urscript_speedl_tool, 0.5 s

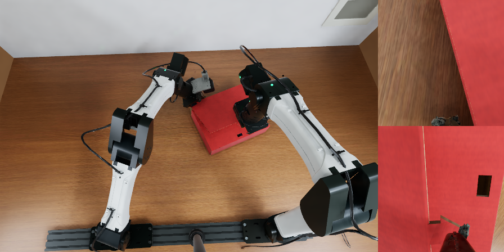R 176 658 274, -4 99 12, 39 13 -91, 0. L 50 759 418, 66 75 7, 15 -4 -99, 0. Camera 797, -1 93 37, 100 1 0

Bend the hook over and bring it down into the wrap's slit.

speedl(in_tool([0.000, -0.002, 0.020, 0.00, 0.00, 0.00]), a=5) # right
rq_move(255) # right
speedl(in_tool([0.000, 0.000, 0.000, 0.00, 0.00, 0.00]), a=5) # left
rq_move(255) # left
